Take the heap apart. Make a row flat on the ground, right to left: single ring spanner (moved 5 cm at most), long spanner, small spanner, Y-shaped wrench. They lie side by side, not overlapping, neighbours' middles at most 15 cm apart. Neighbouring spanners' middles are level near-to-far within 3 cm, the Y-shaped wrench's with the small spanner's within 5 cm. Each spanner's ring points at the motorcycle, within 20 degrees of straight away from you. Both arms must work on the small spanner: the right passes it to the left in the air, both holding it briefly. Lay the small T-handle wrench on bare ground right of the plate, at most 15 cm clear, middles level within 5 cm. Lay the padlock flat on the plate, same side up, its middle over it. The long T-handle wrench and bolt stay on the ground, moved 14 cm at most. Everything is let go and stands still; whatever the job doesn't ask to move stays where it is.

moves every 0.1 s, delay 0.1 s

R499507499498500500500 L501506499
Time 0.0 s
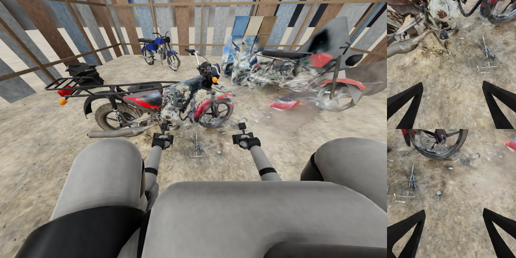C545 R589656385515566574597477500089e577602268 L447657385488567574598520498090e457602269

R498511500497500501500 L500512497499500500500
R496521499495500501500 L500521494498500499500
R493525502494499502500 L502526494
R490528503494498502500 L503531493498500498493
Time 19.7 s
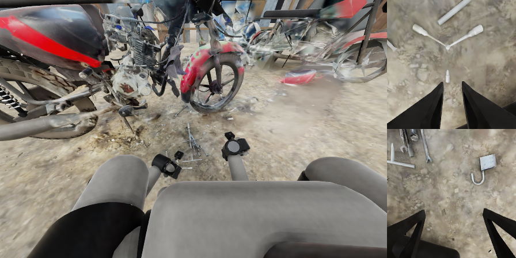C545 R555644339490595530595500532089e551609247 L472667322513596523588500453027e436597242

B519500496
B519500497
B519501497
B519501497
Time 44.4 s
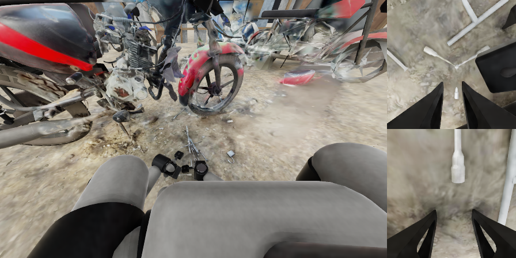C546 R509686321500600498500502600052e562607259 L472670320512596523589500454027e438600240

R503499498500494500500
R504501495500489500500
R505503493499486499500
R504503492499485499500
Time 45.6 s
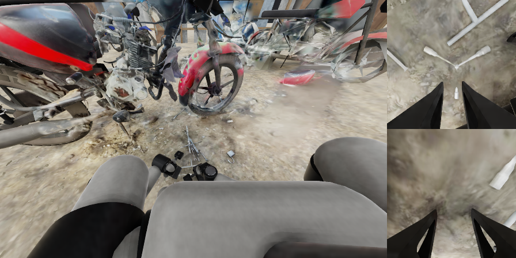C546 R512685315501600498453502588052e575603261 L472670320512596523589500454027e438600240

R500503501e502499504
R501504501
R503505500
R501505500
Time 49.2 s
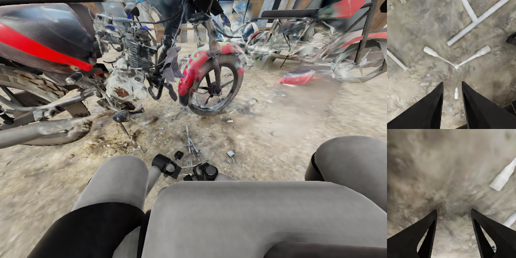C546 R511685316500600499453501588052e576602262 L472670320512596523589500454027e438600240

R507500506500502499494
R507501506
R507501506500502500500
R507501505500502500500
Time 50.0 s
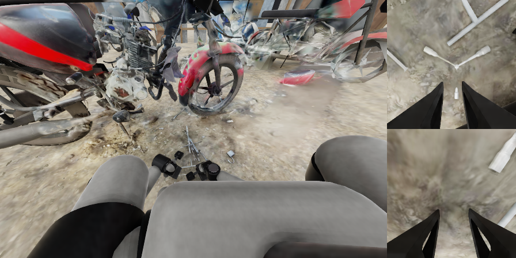C546 R515686319500600499458501591043e577602263 L472670320512596523589500454027e438600240

R505500506
R506501506500502500500
R507501506
R507501506500502499494
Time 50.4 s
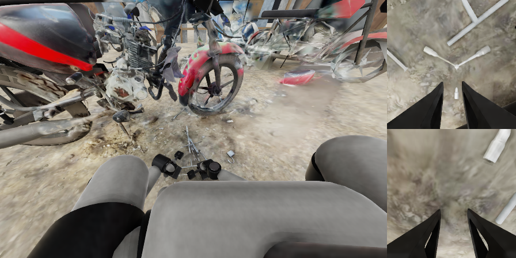C546 R517685321500600498460501592041e577602263 L472670320512596523589500454027e438600240

R507501506500502499494
R506501507
R507501507500502500500
R507502506500503500500
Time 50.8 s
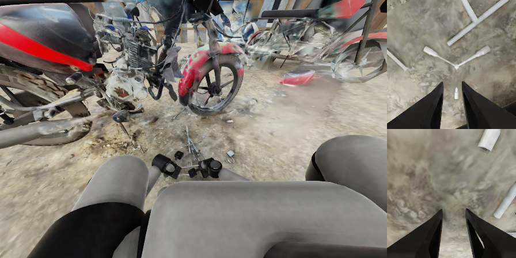C546 R519685323500600499462501593035e578602264 L472670320512596523589500454027e438600240

R506501506
R506502505
R506502506500502500500
R507501507
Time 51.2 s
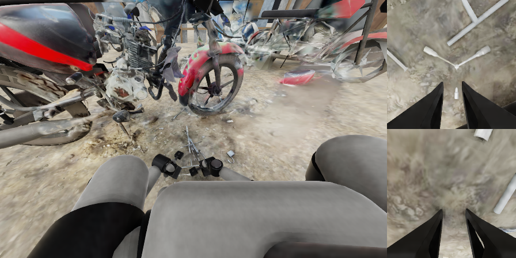C546 R520685324500600498464502593035e578602264 L472670320512596523589500454027e438600240

R506501507501502500500
R506501507
R507502506500502500500
R505503503
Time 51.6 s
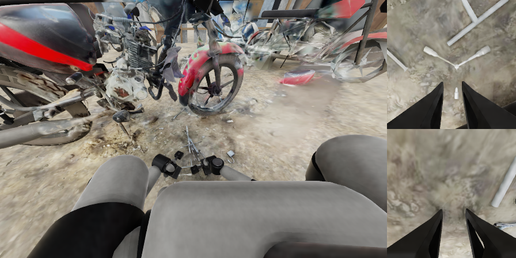C546 R522685327499600499467501594035e578602264 L472670320512596523589500454027e438600240

R503503502
R501503501
R501503501
R501503502
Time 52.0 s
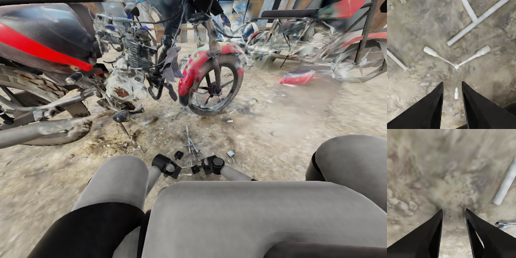C546 R523686327500600498468502595035e578602264 L472670320512596523589500454027e438600240

R501504502
R500504501
R499503501
R498503501
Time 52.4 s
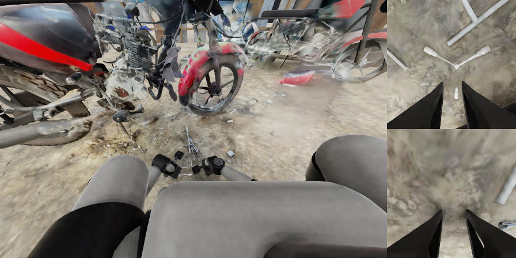C546 R524687327501600498468502595035e578602264 L472670320512596523589500454027e438600240

R498503502
R498503502
R500500500
R500500500
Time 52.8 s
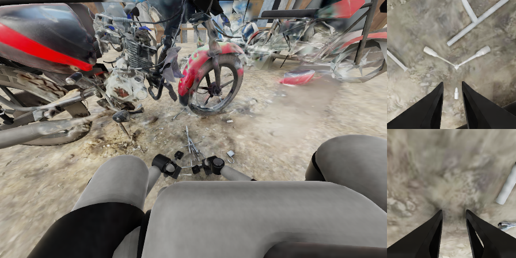C546 R524687327500600498468502595035e578602264 L472670320512596523589500454027e438600240

hold
hold
hold
R499501500
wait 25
R500501501500501500495
R500502500500501500495
R500502500500501500495
R500501501500500500495
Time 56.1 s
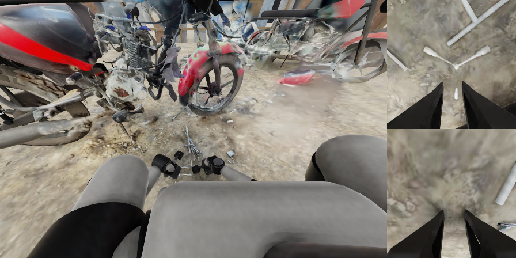C546 R524687327500600499468501595030e578602264 L472670320512596523589500454027e438600240

R500501500500500500495
R500502500500501500495
R500502500500501500495
R500501500500501499495
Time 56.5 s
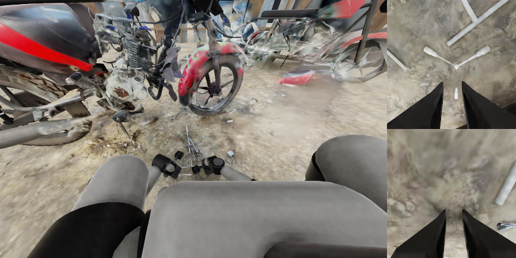C546 R524687327500600499468501595022e578602264 L472670320512596523589500454027e438600240

R500501500500500499495
hold
R501502500
R500502499
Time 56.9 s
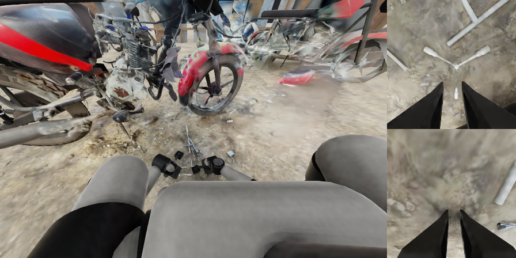C546 R524687327500600499468501595017e578602264 L472670320512596523589500454027e438600240

hold
hold
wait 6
R501498500
R501495500
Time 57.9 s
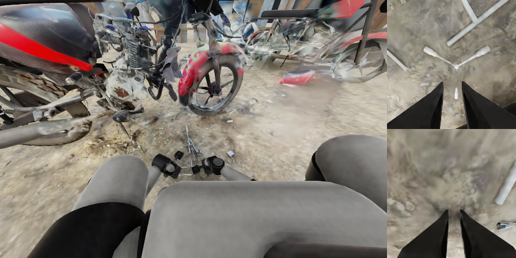C546 R524687327501600499468501595017e578602264 L472670320512596523589500454027e438600240

R500494500
R498497500
R497500498500499500500
R496500498
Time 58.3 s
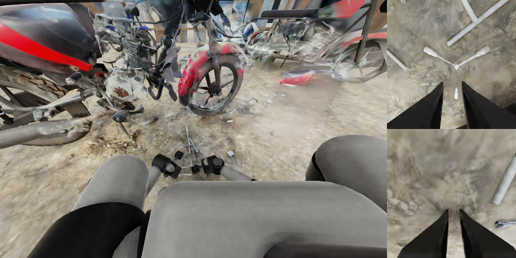C546 R523686327500600499468501595017e578602264 L472670320512596523589500454027e438600240

R495500497499498500506
R494500497500497500506
R494500498500497500504
R493500500500498500505
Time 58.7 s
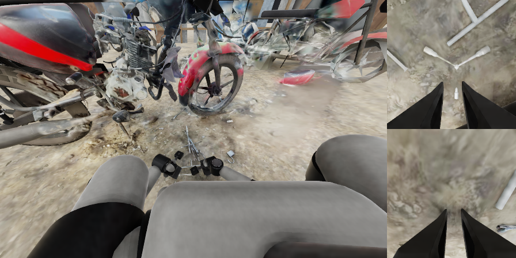C546 R522686325501600498466502594021e578602264 L472670320512596523589500454027e438600240

R492499500500498500505
R492500498
R493501498500498501505
R493501498500497500505
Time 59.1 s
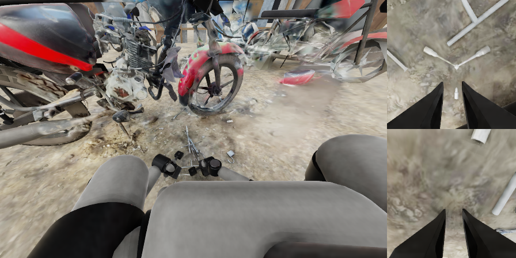C546 R519685325501600498464502593026e577602265 L472670320512596523589500454027e438600240

R494501498
R492501497500497501505
R493500499500497501505
R493501498
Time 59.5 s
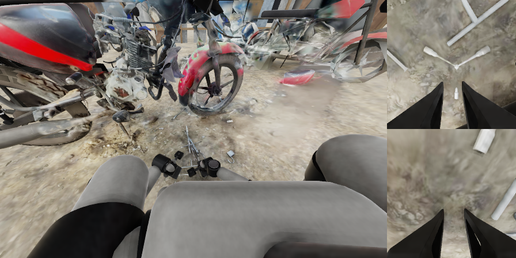C546 R517685323500600498462502592033e576602265 L472670320512596523589500454027e438600240

R492501498500497500505
R492501498
R492500498500497500500
R493500498
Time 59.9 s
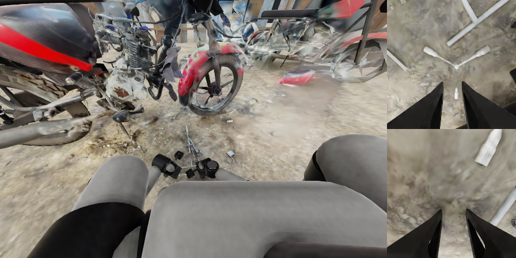C546 R515686322501600498460502591036e575602265 L472670320512596523589500454027e438600240

R493501497500497500500
R493501498
R493501497500497500500
R492501498500497500500
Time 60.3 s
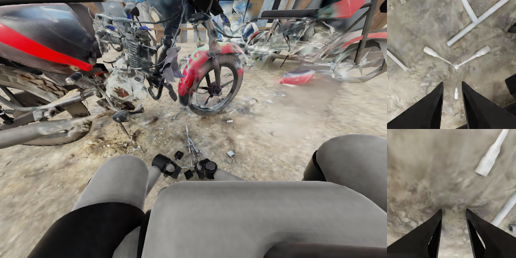C546 R512686321501600499457501590037e574602265 L472670320512596523589500454027e438600240

R493501497500497501500
R493500498500497501500
R492500498
R492500498500497500500
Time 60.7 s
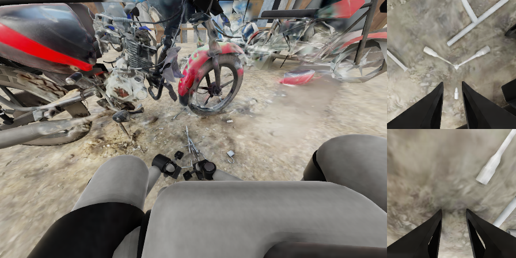C546 R510686320501600499455501589037e573602265 L472670320512596523589500454027e438600240

R495501499
R498503499
R499503501
R499502501
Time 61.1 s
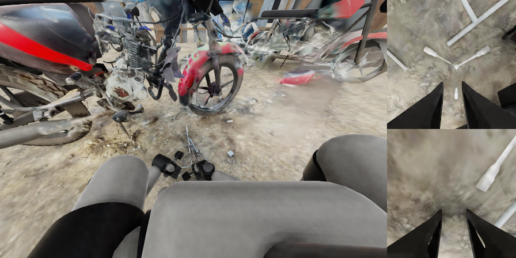C546 R509686319501600499454502589037e572603265 L472670320512596523589500454027e438600240

R499502501
R499503501
R499503501
R498502502
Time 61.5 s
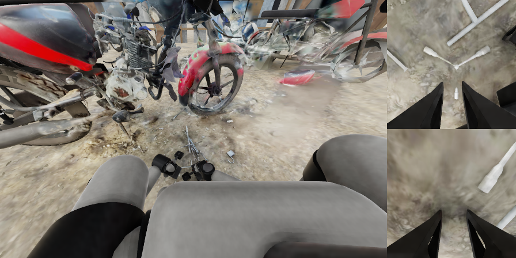C546 R509687319502600498453502588037e572603265 L472670320512596523589500454027e438600240

R498502502
R498503502
R498503503
R500500500500500500500
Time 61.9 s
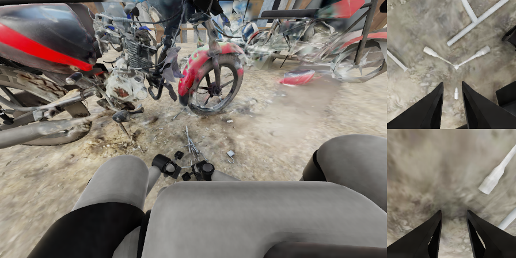C546 R509687319502600498453502588037e572603265 L472670320512596523589500454027e438600240

R500500500
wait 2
R501501501500500500495
R501501501500500500495
R500501500500500500495
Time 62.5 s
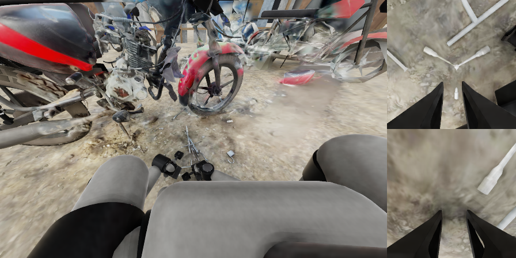C546 R509687319502600498453502588032e572603265 L472670320512596523589500454027e438600240

R500501500500500500495
R500501500500500500495
R500501499500500500495
R500501499500500500495
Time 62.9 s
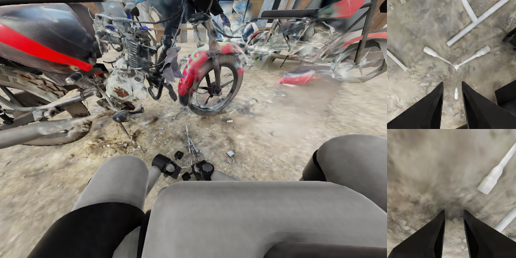C546 R509687319502600498453502588027e572603265 L472670320512596523589500454027e438600240

R499501500500500500495
R499501500500500500495
R500501500500500500495
R500501500500500500495
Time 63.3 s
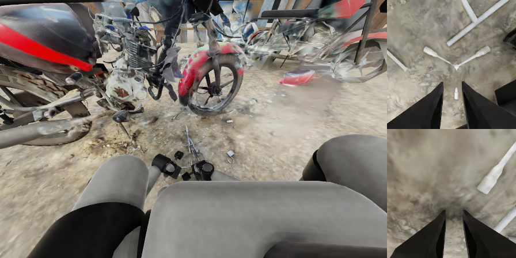C546 R509687319502600499453502588024e572603265 L472670320512596523589500454027e438600240

R500501499500500500508
hold
hold
hold
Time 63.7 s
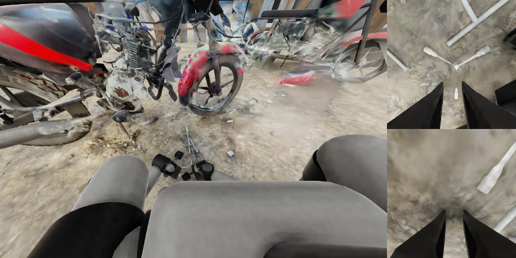C546 R509687320502600499453502588024e572603265 L472670320512596523589500454027e438600240

R500501500500500500520
R499501500500500500520
R499501500500500501513
hold
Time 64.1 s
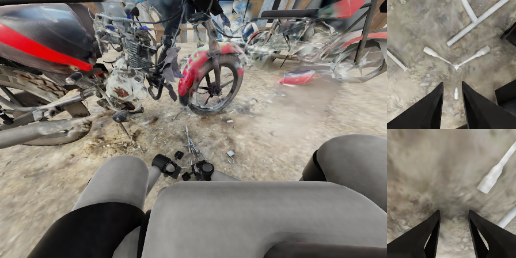C546 R509687320502600499453502588043e572603265 L472670320512596523589500454027e438600240

hold
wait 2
R508497504
R518494509
R530495515500500499506
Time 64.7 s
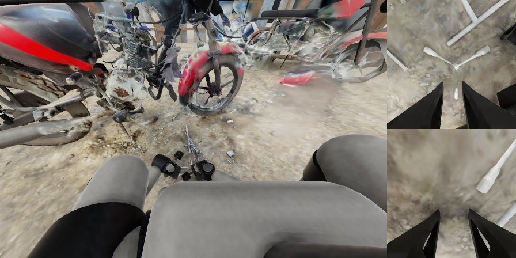C546 R510686320500600498453501588043e574602265 L472670320512596523589500454027e438600240

R537496519500500498506
R532496518
R531494517 Le495497503
R531491516 Le494497504
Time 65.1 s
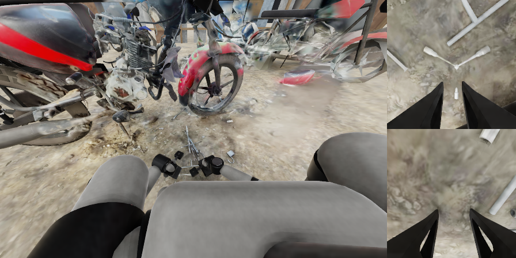C546 R521684326501600498454502589048e580599267 L473670319512597523589499454027e437600240

R535490518 L499501501
R536490519
R535491519
R534491520
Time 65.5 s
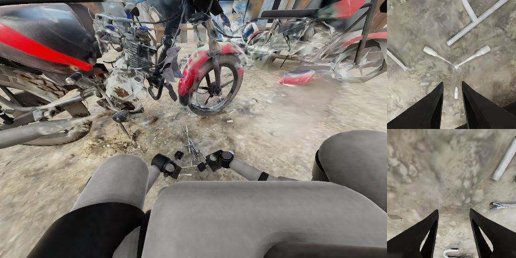C546 R535680333501600498454502589048e588595268 L472670320512597523589500454027e436599241

R534491522500499499505
R532493523501499499505
R533495524501499499500
R534498523
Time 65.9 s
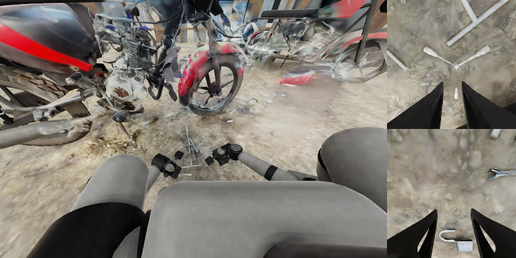C546 R546676341501600498452502588052e592591271 L472670320512596523589500454027e436599241

R533498525500499500500
R532497526
R531497527501499500507 L501508499
R528497527502498500507 L502516498500501499500
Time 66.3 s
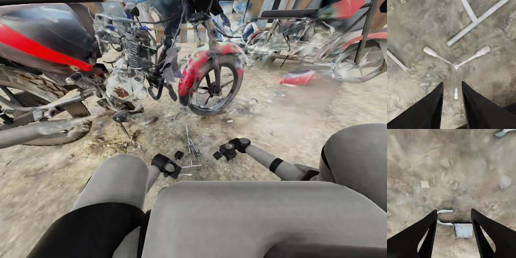C546 R558676349501600497452503587053e594588275 L473670320512596523589500454027e436599241

R526497527502498500505 L503519497
R513496518 L501511499
R511499516 L502511499500501500500
R512502516 L503513500
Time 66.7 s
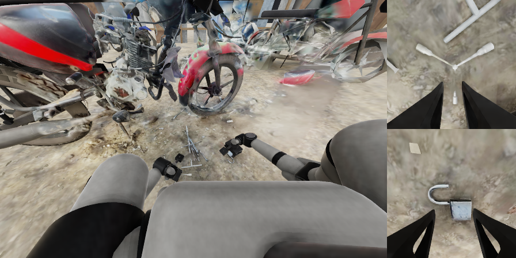C546 R568675356502600498450502587058e593585280 L473676318513597523588500453027e436599241

R515503516 L504515497499502499500
R512500516501499501500 L504511499
R504499511 L503506501
R500503507 L502503501
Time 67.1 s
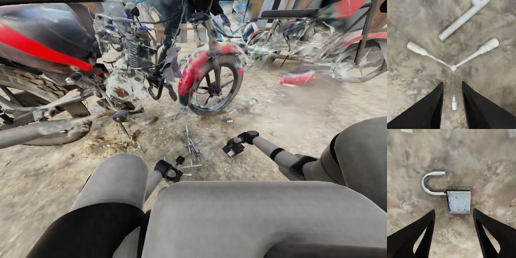C546 R573677361501600498450502586058e590584284 L473681317513597522588500452027e436599242

R499507505 L503501502
R499508503 L503501501
R499507503 L502500501
R499506505 L503500501
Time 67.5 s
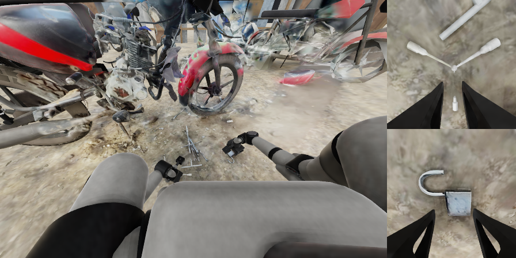C546 R573680361500600498450502586058e588584286 L473681317513597522588500452027e436599242

R499506505 L502501501
R499504504 L502501501
R498502504 L503501501e505504497
R499500504 L502501501e504504497
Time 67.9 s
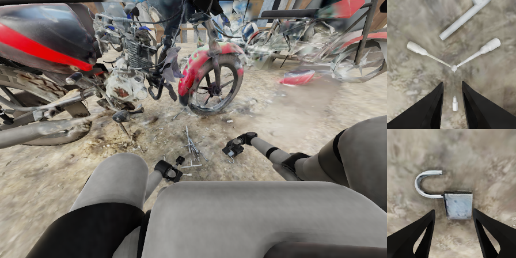C546 R573682361500600498450502586058e586584287 L473681318513597522587500451027e437599242

R499499504 L502500500
R499499503 L502501499
R499499503
R500499503
R500500503
R499499503
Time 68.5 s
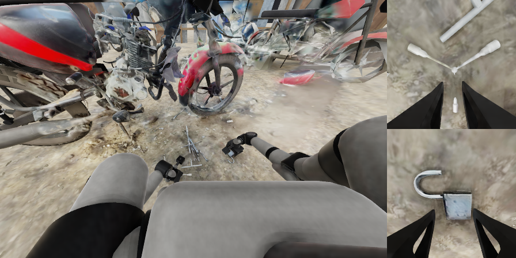C546 R573682362500600498449502586058e585584287 L474681318513596523587500451027e437599241

R499499503
R499499502
R500500502
R500500502
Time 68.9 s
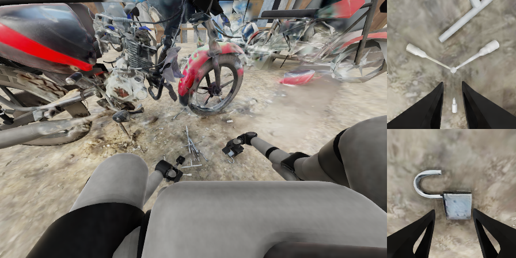C546 R573682362500600498449502586058e585584288 L474681318513597522587499451027e438599241

hold
hold
hold
hold
R500500502
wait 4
R498503501 L500503500
R497506501 L501506500
R497505501 L501505500
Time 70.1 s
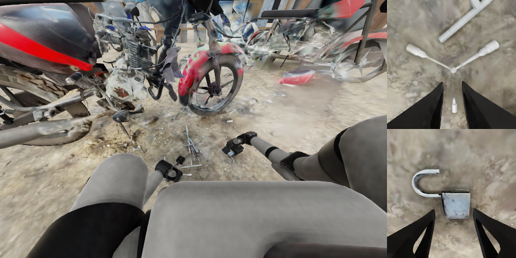C546 R573682362500600498449502586058e585583288 L474681318513597522587499451027e438599241

R497505502 L501506500
R498506503 L502507501
R498505502 L503506500
R496505502 L503506501
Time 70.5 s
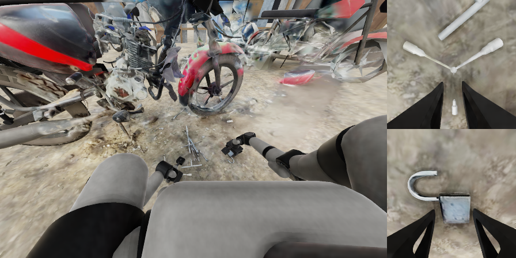C546 R573684363500600498449502586058e581583290 L474683317513597521588499452027e438600241

R498506502 L502507502
R499506501 L502507501
R498505500 L501505502
R498502501 L502503503
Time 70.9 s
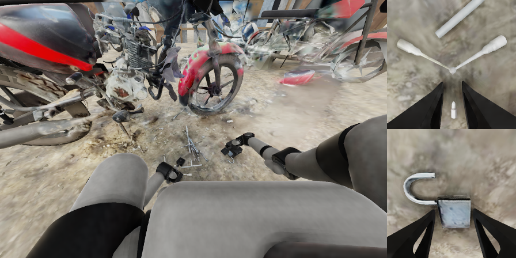C546 R572686363500600498449502586058e579583292 L474685317513597521588499452027e439600241

L502503502
L502503502
L502504502
L501504502
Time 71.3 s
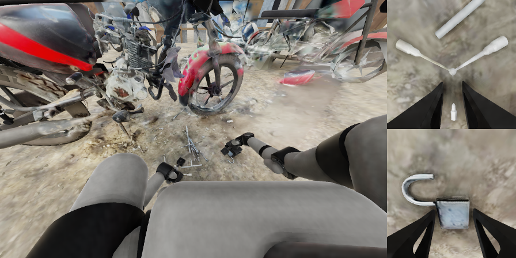C546 R572686363500600499449501586058e579583292 L474686317513597521588499452027e439600242

L502503502
L502503502
L502503502
L501503502
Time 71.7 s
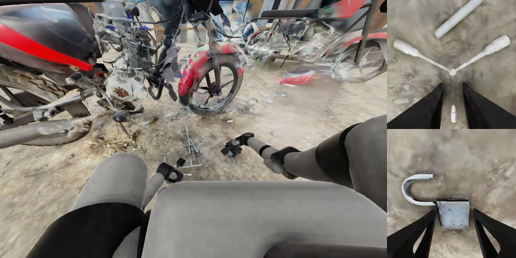C546 R572686363500600499449501586058e579583292 L474687317513597521588499452027e439600242

L501503502
L502503503
L502503502
R500500500 L500500500500500500500
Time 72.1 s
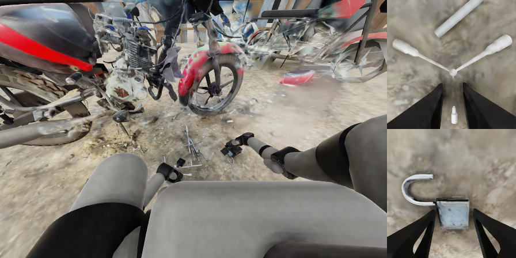C546 R572686363500600499449501586058e579583292 L474687317513597522588499452027e439601242

hold
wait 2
R500501500500500500460 L500501501500500500472
R500501499500500500460 L500501500500500500472
R501501499500500500460 L499502500500500500486
